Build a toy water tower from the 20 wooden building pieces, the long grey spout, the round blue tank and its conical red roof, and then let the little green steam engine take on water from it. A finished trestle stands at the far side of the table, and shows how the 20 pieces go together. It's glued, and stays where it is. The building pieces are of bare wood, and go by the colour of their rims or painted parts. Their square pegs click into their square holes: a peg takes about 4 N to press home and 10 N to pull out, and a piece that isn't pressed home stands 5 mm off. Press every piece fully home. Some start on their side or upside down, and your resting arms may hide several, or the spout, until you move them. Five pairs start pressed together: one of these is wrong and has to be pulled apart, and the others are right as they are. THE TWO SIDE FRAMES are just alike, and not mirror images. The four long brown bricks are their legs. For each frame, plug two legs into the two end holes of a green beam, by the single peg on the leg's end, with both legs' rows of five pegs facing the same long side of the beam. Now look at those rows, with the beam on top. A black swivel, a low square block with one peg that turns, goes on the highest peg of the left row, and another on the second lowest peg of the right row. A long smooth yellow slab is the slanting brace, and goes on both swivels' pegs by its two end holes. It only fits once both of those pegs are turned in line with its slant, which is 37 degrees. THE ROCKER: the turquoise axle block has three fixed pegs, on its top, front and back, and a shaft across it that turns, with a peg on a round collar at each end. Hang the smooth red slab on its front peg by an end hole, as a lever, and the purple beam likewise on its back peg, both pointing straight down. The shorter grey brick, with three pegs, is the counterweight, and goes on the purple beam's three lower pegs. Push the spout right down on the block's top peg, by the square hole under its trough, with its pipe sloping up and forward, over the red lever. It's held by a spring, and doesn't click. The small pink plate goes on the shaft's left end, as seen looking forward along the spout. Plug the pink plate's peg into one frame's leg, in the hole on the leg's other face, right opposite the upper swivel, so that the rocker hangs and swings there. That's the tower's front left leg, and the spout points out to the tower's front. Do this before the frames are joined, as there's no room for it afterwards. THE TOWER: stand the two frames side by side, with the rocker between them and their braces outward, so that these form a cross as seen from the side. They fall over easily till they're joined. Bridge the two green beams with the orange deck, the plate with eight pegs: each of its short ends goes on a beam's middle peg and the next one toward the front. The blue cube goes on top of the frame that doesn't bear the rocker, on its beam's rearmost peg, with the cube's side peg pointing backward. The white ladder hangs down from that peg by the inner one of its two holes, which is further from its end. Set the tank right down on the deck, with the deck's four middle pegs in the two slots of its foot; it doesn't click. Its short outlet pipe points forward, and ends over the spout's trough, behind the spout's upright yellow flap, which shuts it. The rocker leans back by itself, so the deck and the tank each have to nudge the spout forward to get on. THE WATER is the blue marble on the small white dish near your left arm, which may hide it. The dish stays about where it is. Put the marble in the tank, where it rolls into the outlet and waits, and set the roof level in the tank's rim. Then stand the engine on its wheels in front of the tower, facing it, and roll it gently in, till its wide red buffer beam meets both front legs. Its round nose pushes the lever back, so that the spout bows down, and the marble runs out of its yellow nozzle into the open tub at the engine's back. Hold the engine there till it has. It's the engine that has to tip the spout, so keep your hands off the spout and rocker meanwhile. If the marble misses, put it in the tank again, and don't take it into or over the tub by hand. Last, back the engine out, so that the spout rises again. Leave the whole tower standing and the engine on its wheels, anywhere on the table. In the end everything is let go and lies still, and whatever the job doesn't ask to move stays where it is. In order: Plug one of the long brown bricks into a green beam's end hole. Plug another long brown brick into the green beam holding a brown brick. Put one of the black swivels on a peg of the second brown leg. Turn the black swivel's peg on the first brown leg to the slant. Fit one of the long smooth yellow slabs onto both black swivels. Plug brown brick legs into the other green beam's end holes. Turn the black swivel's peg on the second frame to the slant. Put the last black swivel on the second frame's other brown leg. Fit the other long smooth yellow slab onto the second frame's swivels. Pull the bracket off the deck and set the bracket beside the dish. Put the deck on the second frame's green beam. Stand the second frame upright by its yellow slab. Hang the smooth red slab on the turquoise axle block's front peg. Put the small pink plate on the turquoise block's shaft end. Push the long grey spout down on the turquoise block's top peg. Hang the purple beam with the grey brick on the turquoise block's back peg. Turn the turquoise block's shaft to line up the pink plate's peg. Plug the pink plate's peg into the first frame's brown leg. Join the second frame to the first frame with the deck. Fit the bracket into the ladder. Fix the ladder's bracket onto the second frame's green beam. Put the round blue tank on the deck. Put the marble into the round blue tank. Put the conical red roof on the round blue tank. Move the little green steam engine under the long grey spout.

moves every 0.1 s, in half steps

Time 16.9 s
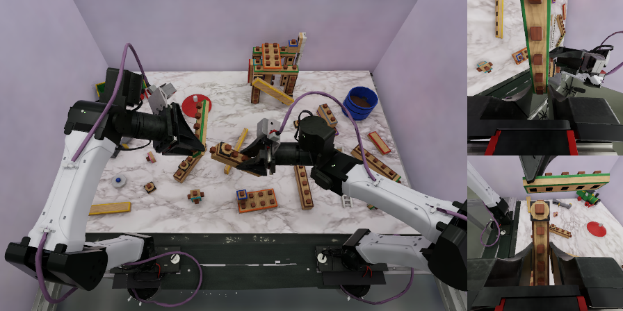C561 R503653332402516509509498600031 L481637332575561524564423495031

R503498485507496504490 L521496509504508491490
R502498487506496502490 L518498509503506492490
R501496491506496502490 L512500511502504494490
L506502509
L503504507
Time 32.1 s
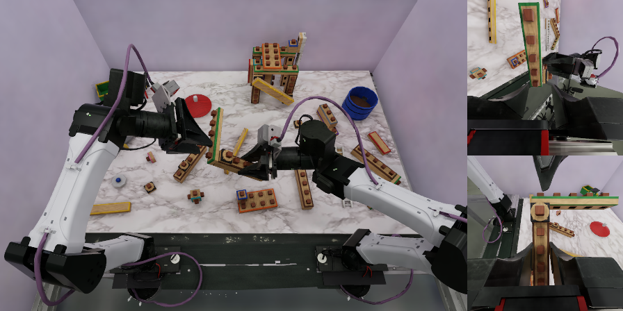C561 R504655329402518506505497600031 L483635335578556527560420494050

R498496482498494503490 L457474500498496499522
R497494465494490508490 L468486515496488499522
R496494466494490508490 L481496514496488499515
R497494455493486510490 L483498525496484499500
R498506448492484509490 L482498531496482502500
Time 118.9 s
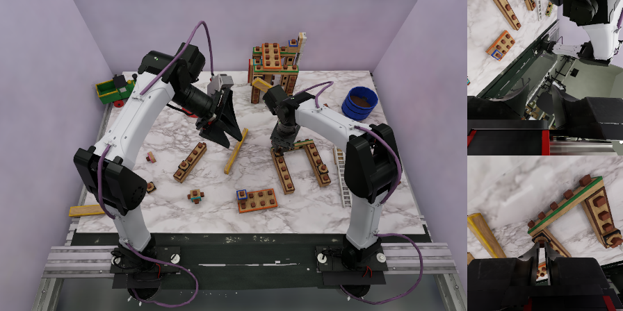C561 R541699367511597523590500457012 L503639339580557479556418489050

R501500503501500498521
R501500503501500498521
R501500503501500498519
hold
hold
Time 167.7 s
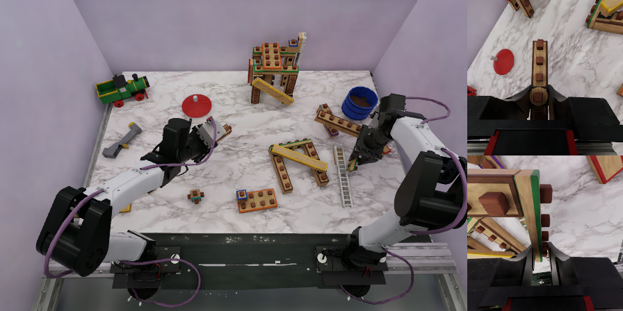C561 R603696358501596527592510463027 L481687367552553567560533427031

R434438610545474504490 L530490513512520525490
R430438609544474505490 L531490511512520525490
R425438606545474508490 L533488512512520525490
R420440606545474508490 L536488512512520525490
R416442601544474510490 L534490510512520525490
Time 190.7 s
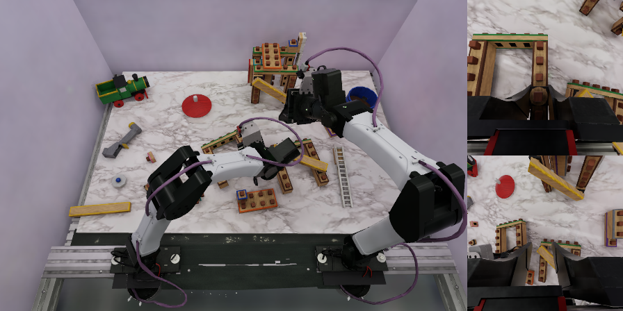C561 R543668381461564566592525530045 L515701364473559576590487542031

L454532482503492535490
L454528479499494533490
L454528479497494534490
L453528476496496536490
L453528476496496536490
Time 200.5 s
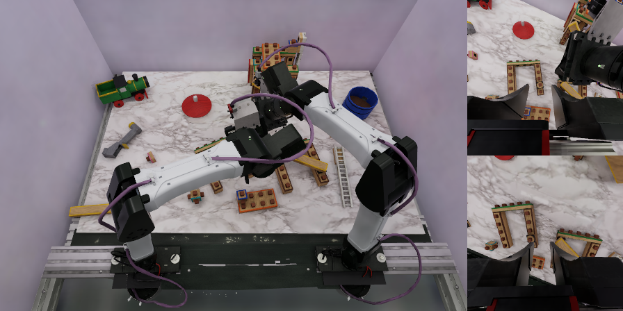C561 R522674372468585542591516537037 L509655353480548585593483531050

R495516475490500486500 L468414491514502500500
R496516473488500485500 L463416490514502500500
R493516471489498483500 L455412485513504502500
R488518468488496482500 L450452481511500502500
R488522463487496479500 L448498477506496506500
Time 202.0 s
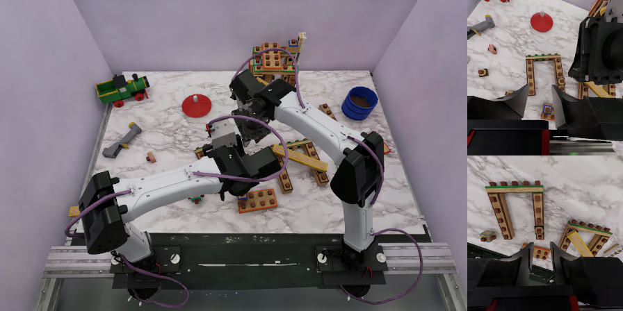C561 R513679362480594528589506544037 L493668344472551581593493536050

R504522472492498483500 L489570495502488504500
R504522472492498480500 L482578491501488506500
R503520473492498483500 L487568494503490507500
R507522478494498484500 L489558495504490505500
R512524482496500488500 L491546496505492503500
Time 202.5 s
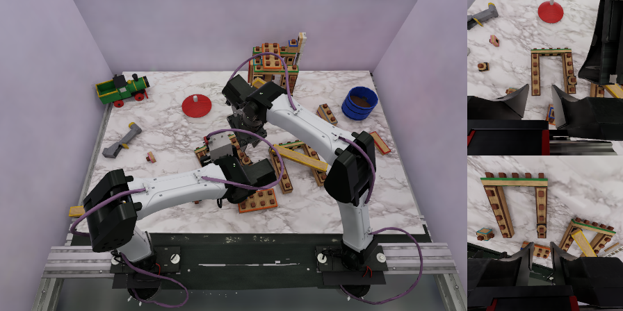C561 R512681360484596525589503546037 L489679342467552578591497541050

R514524486498502489500 L486544496504492505500
R514528486496502488500 L488542497504494505500
R514530486496502488500 L492536497504494505500
R512528486497500491500 L494532498504494505500
R512532486497500491500 L494528498504494505500
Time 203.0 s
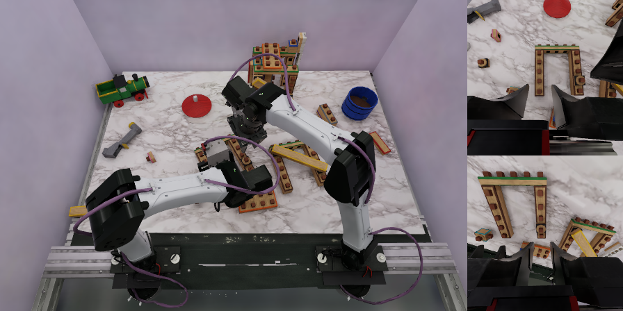C561 R512682360485596524589502546037 L487685341464553577590499544050

R512532486497500491500 L494528498504496505500
R511528488497500491500 L492528497504496505500
R508526488498500492500 L492526497503496507500
R508524488498500492500 L496522499504498505500
R509524487497500491500 L499516502504498505500
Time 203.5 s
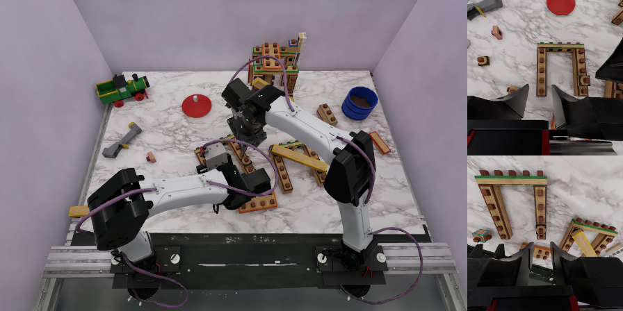C561 R512684359485596524589502546037 L485688340462553576589500545050

R512522486497500491500 L499514502504498505500
R511522488497500491500 L501510503
R511522488497500491500 L501510503
R511520488497500491500 L501510503504498505500
R508514491497500493500 L501508503
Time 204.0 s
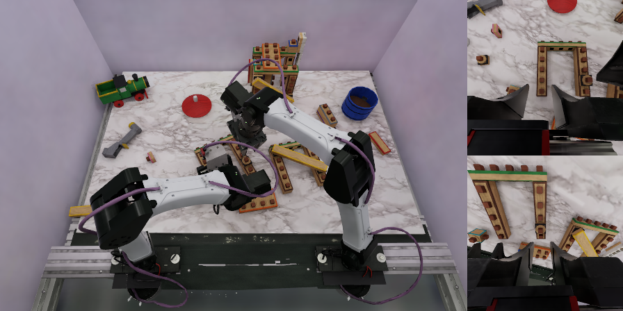C561 R513685358488596523588500547037 L485690339461553576589500546050

R508510496
R506504499 L499494504
R503502499 L498490506
R503500499 L498490506
L499492504
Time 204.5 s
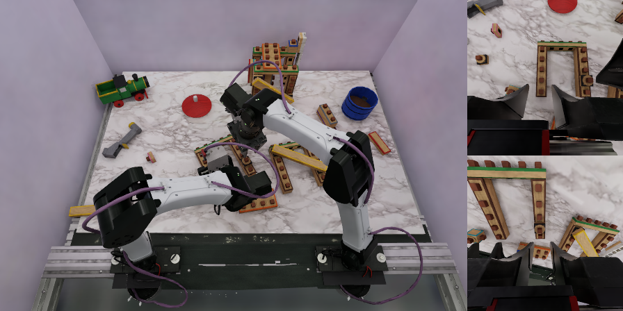C561 R513686358489597523589499547037 L485690340461551576589500546050

L501494503
L499496502
hold
hold
hold
R497516498
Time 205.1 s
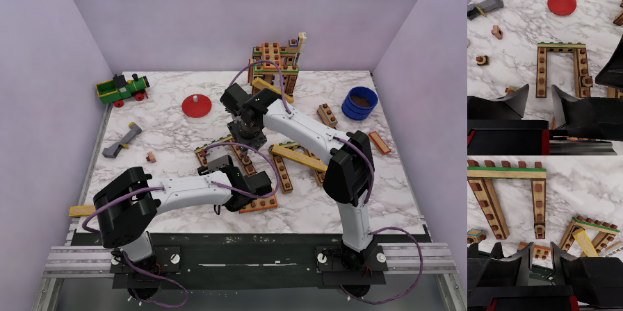C561 R513686358489597523589499547037 L485690340460550577589500546050

R492532497499502502500
R489534498
R483534503
R478528507504500508500
R478526507504500508500
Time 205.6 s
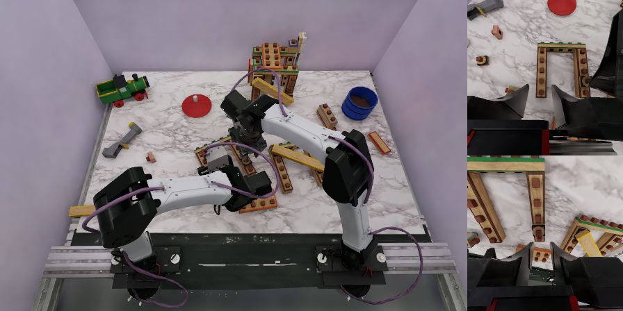C561 R514693356491597521589498545037 L485690340460550577589500546050

R478520507503500507500
R478516507504498508500
R480516508504498508500
R482518505503498507500
R482516505503498507500
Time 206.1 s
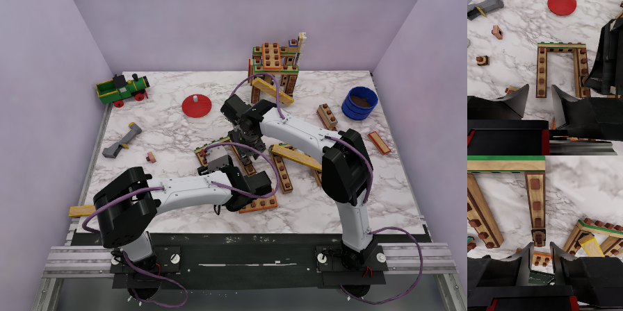C561 R514697357491597521589499545037 L485690340460550577589500546050

R481514507503498507500
R483512503503498507500
R483508503
R484504502
R483500503501498506500
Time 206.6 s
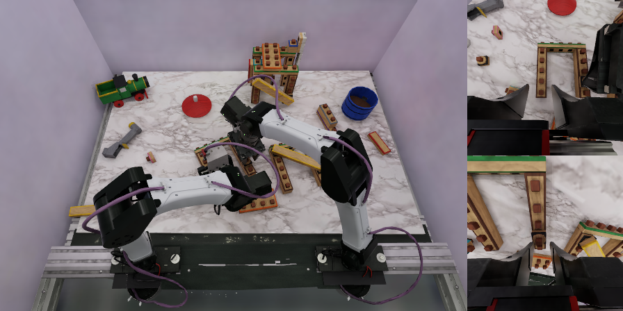C561 R513699357490597522589499545037 L485689340460550577589500546050

R483500503
R484500502
R486498503
R486496503
R491494503
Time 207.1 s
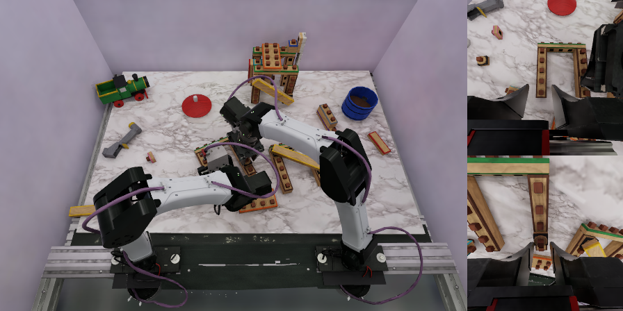C561 R512699357489597522589500545037 L485689340460550577589500546050

R493494503
R496494502
R498496503
R498496503
R498496503
R498496503
R498496503
R499496502
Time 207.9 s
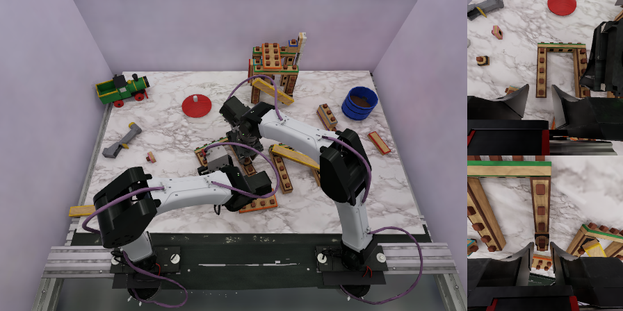C561 R512699357488597522589501545037 L485689340460550577589500546050

hold
hold
R500500500501500498463
R501500498501500498463
R502500501501500498477
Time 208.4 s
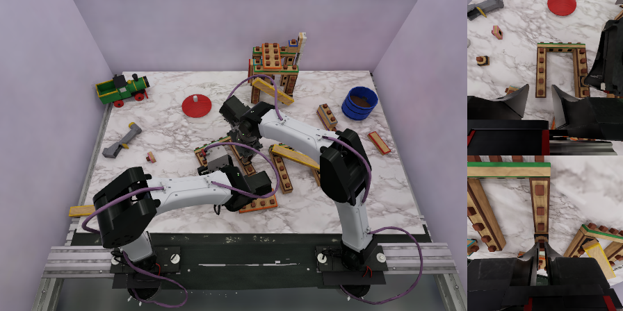C561 R511698358488597522589501545012 L485689340460550577589500546050

R501502498500500500488
R501502498500500500488
R501502498500500500488
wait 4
R503500499500516500490
R504500501500532500490
R504500501500546500490
R507500500500552500490
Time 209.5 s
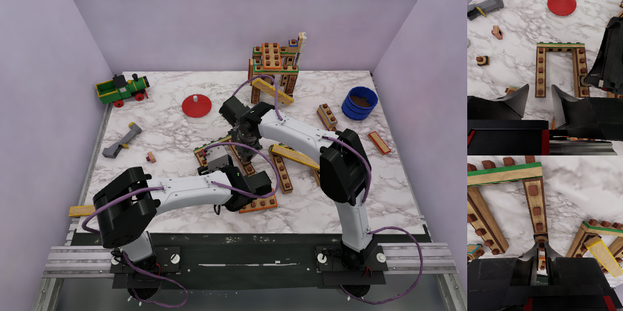C561 R511698358490597524594501534012 L485689340460550577589500546050

R507500500498556499490
R508500498498558499490
R508500498498560499490
R508500498498560499490
R508500498498560499490
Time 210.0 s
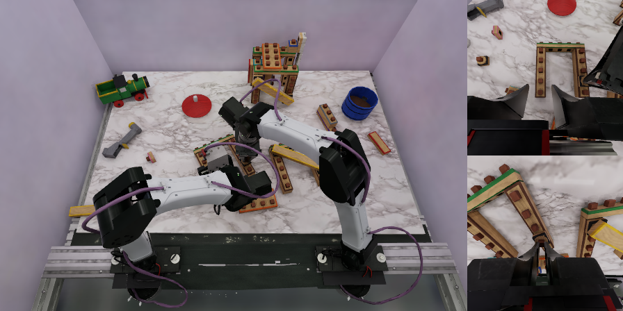C561 R512699358497596527600502506012 L485689340460550577589500546050

R508500498497560498490
R508500498497544498490
R507500497498530496490
R507500497499516497490
R506500499498510496490
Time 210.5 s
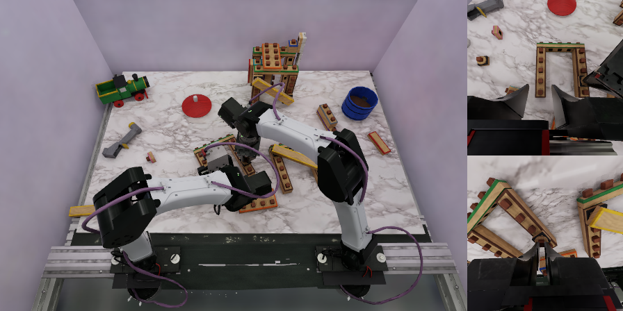C561 R512699358503596527598502482012 L485689340460550577589500546050

R504500498498506496490
R504500498498504496490
R504500498
R504500498
R504500498
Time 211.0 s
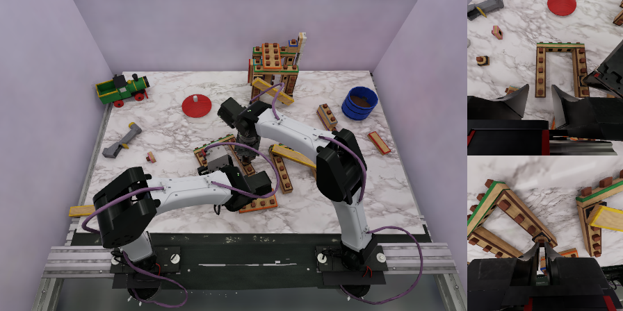C561 R512699358504596526598501479012 L485689340460550577589500546050

R504500498
R504500498
R504500498
R504500498
R504500498
hold
R503500499500500500521
R503500499500500500521
R503500499500500500519
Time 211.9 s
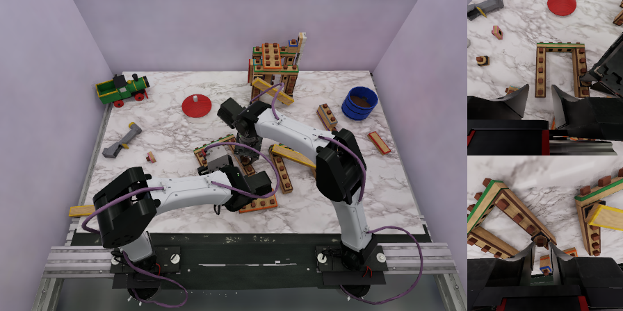C561 R512699357505597525598500479031 L485689340460550577589500546050

hold
hold
hold
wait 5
R500496500 L471500504489494502487
R500494500 L441502509477486506487
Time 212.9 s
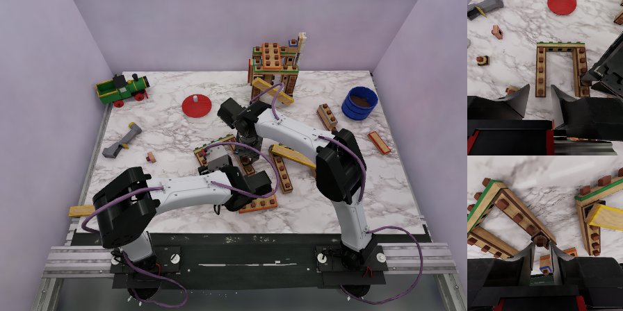C561 R512699357505597525598500479032 L484689340460552575589501546042

R500492500 L434502509475486505490
R500488500 L418504503467484507500
R500486500 L418506493462486506500
R500484500 L430510490467490507500
R500480500 L423510482462488503500
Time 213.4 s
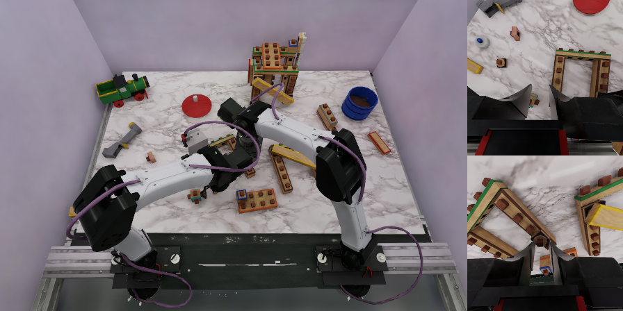C561 R512699357506597525598500479032 L471688343451563561583510556037

R500476500 L420512473457490503500
R499476502 L430514475463490502500
R498472503 L426512467460490500500
R495466504 L425514457455492496500
R494466506 L436516462462494496500
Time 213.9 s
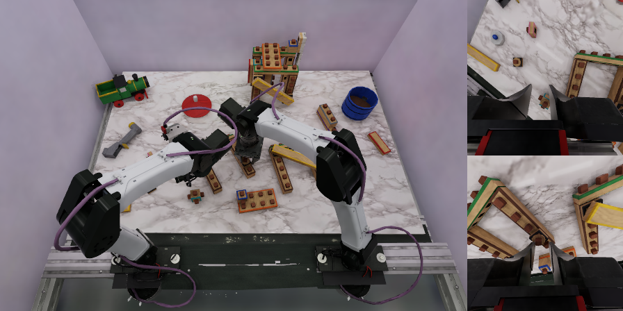C561 R513698357506597524598499479032 L457687341449575543578519560037

R495464504 L432512455459492492500
R495464504 L434514447456494487500
R495462504 L431518449450492481500
R495458504 L433520453449490476500
R496458502 L450524467452494468500
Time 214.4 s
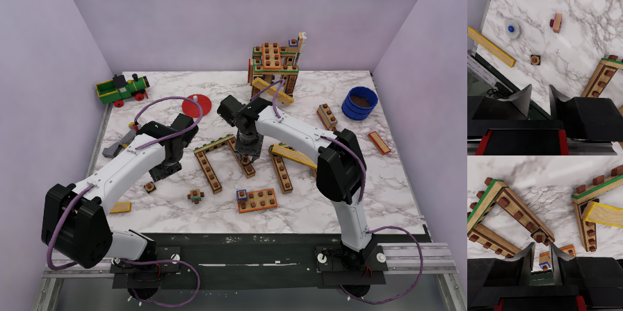C561 R513695357506597524598499479032 L443686335455587521574524563037

R497458501 L462526482455498463500
R497456501 L467522502464500457500
R496452502 L472520517470500451500
R496452502 L469518525478502450500
R497456501 L471516526485504450500
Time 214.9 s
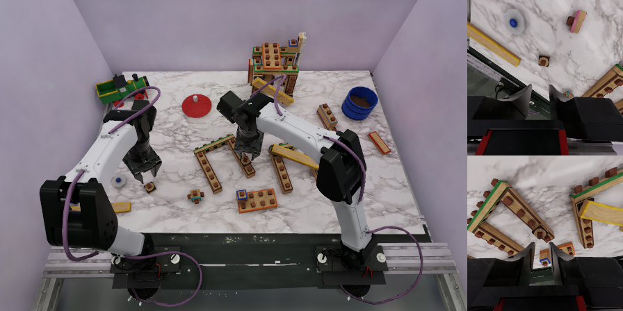C561 R513691357506597525598499479032 L433688336476597500574518565037

R498462499 L479514524493506457500
R499466497 L489522519497508465500
R498466499 L499528516499508473500
R497466501 L500534514503506478500
R496466502 L500536514502502482500
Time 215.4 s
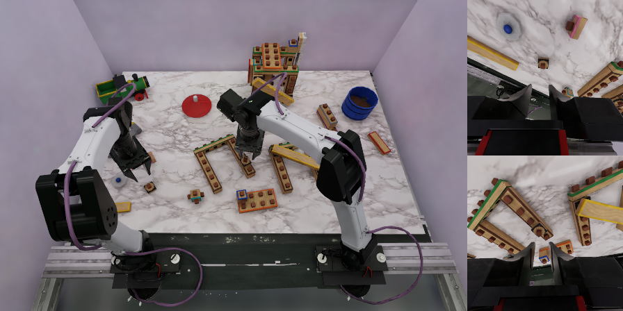C561 R513689357507597524598498479032 L429689338492600499577507563037

R496468502 L499538512503500485500
R496470502 L498540506500500486500
R497470501 L498540506500500486500
R496470502 L497538505499498487500
R496472502 L499534504498500489500
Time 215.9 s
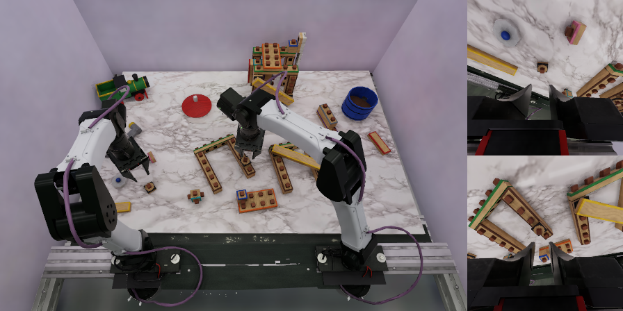C561 R513688356507597524598498479032 L427692339497600500577502563037

R496474502 L503530502498500492500
R496474502 L504526501498500492500
R494474501 L504524501498498492500
R496474502 L504524501497498493500
R496478502 L504524501497498493500
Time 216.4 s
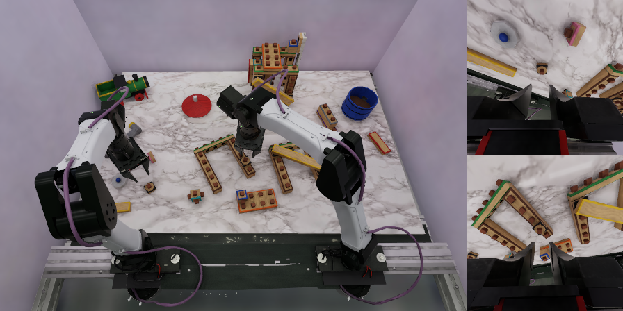C561 R513687357506597525598499479032 L427693339499600500578501563037

R497486501 L504522501
R498490499 L503514499
R498490499 L502504501
R498492499
R498494499
